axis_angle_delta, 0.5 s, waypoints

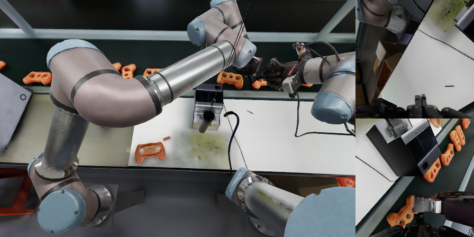R 504 -308 229, 48 47 -74, 52 52 67, 2. L 491 -281 223, -53 -53 -67, 47 48 -75, 2. Camera 78 -3 757, 40 3 -92, 4 -100 -2

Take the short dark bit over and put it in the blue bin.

right position: 0.0 0.0 0.1; rotation: 0.12 0.41 -0.91 0.3; gripper: 1.6
left rotation: 0.03 -0.87 -0.50 0.3; gripper: 0.0
